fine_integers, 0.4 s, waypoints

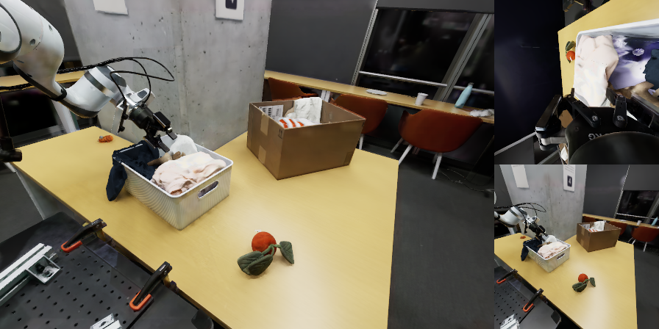R 658 177 231, 11 -82 -56, -3 56 -83, 76. Camera 170 -429 624, 74 42 -53, 53 -84 7
65801,17659,23149,-1138,27015,-14349,7587

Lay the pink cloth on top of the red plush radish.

66412,19482,21487,-1604,26817,-14709,7606
